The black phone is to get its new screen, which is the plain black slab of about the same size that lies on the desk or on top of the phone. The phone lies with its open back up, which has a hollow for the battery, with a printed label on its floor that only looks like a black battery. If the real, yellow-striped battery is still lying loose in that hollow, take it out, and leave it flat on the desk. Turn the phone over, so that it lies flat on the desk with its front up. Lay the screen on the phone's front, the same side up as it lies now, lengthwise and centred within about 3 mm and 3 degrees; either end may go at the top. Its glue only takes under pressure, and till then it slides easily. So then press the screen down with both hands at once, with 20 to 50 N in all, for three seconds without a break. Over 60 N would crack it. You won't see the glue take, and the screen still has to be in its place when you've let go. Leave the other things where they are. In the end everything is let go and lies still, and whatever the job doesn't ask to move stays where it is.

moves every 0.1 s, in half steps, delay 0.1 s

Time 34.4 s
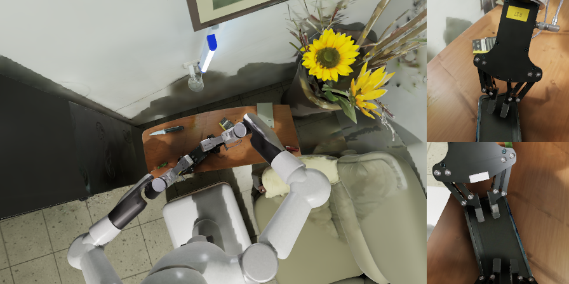C585 R482820273434570473461498592011e569733237 L471820262554569548565501424012e378762178

R512520494499500494500 L489524485494500505500
R514518495499500494500 L491524486494500505500
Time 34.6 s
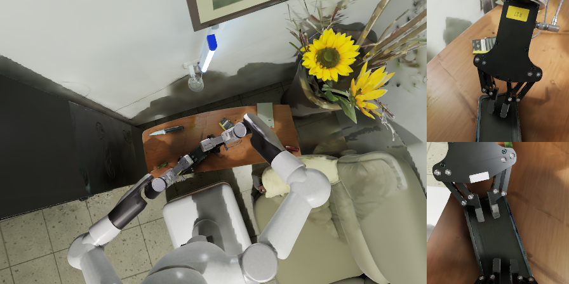C585 R482820273434570473461498592011e569733237 L471820262554569548565501424012e378762178

R514518495499500494500 L491524486495500504500
R512520494499500494500 L491524486495500504500
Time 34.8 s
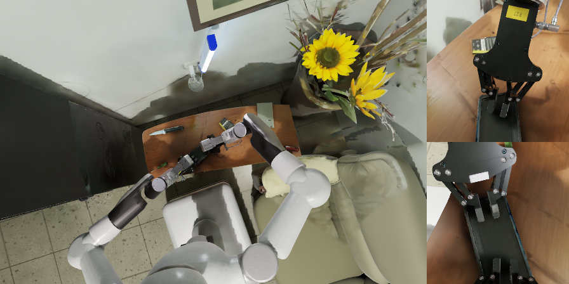C585 R482820273434570473461498592011e569733237 L471820262554570547565501424012e378762178

R512520494499500494500 L491524486495498504500
R514518495499500494500 L491524486495498504500
R514518495499500494500 L491524486493500502500
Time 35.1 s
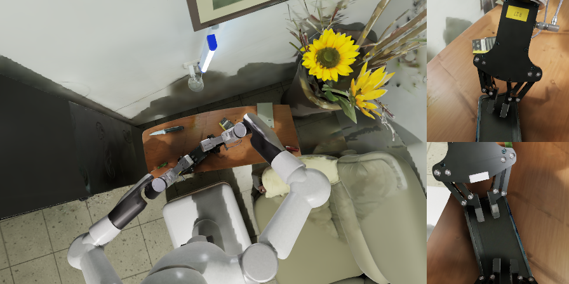C585 R482820273434570473461498592011e569733237 L471820262554569548565501424012e378762178

R512520494499500494500 L491524486492500504500
R512520494499500494500 L491524486494500505500
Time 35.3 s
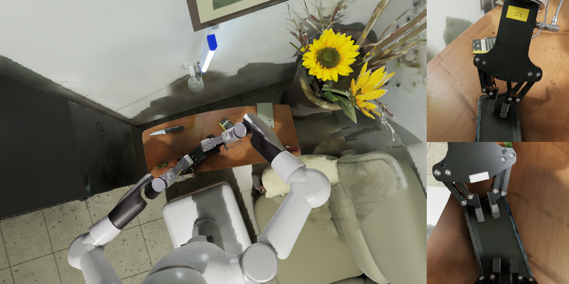C585 R482820273434570473461498592011e569733237 L471820262554570547565501424012e378762178

R514518495499500494500 L491524486495500504500
R514518495499500494500 L491524486495500504500
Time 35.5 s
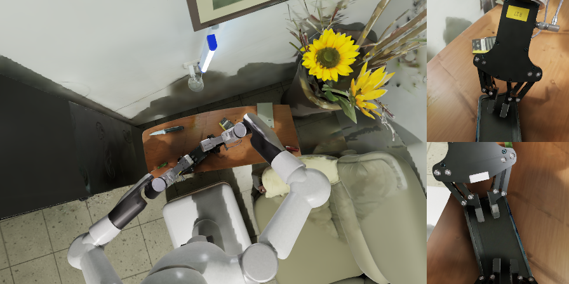C585 R482820273434570473461498592011e569733237 L471820262554570547565501424012e378762178

R512520494499500494500 L491524486495500504500
R510514497499500494500 L491520488495498504500
R507510498499500494500 L493514492495498504500
R503502500499500494500 L494506495495500504500
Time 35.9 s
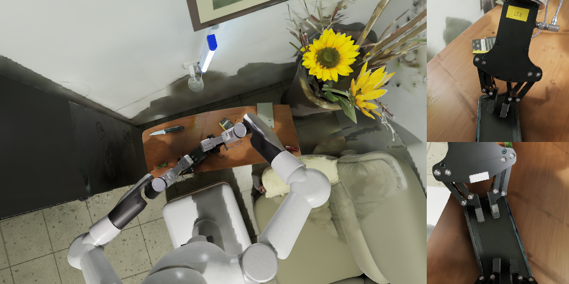C585 R482820273434570473461498592011e569733237 L471820262554570547566501424012e378762178

R500494500 L496496499495500504500
R504476501500500497540 L494480498496500502540
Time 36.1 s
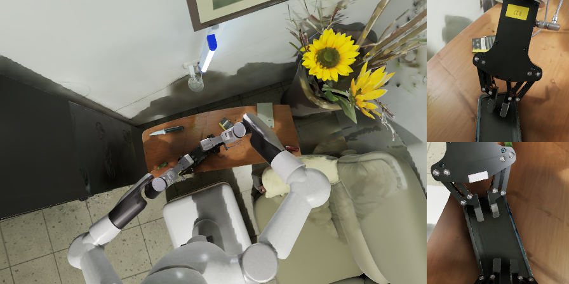C585 R483820273435571473461499592011e569733237 L471820262553571546565501424012e378762179

R506460502501500498540 L492462497499500502540
R522456514501500498540 L479454487500498500540
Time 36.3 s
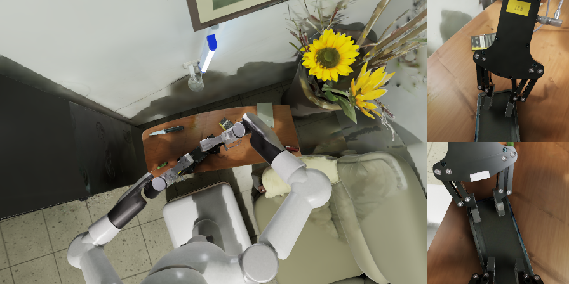C585 R483818272436572473461500592032e570732237 L470818261553572545565500424033e378761179

R536458519500500500527 L468458476501498498527
R544464525502502501515 L460468470500500500515
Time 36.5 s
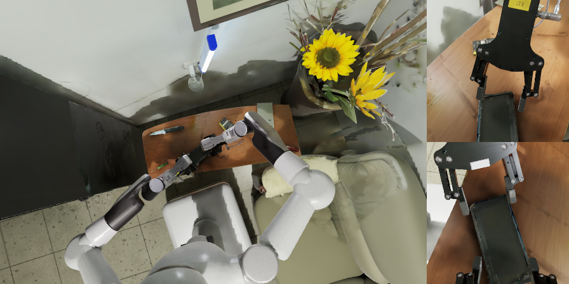C585 R487812273437572472460500592063e572729236 L467812259553572546565500424064e374759177

R545468526502502501506 L459474468499500502506
R530480517 L474484478
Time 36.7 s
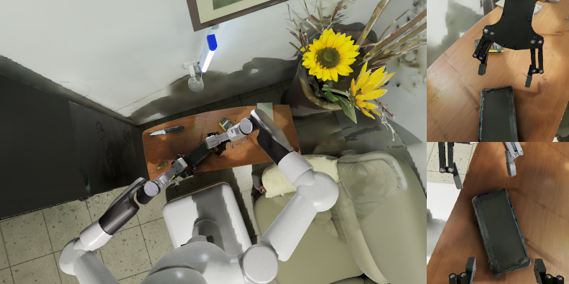C585 R491809275436572473460500592068e574728235 L463809256553572545565500424069e371757174

R513490509 L487492491
R503496502 L496498495
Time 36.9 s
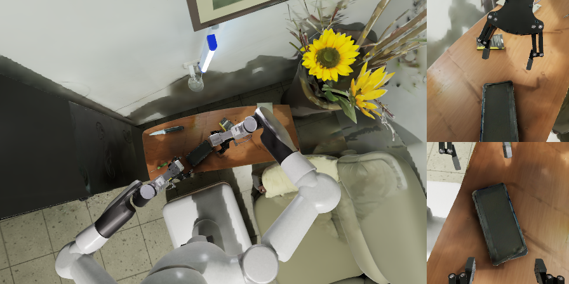C585 R493808276436572473461500592068e575728234 L462808255552572545565500424069e370756172

R500498503 L497500498
hold
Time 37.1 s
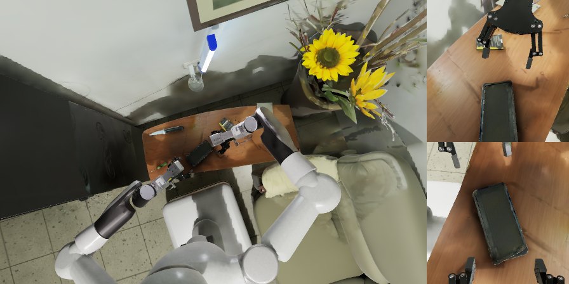C585 R493808277436572473461500592068e575728234 L462808255552572545565500424069e369756172

hold
hold
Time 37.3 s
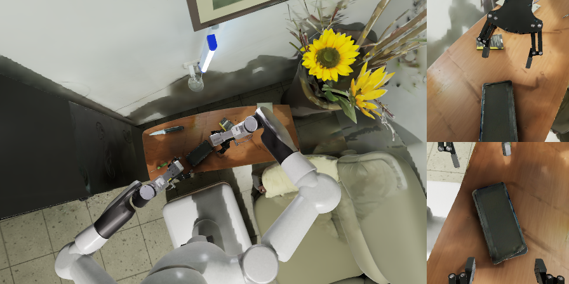C585 R493808277436572473461500592068e575728234 L462808254552572545565500424069e369756172

hold
hold
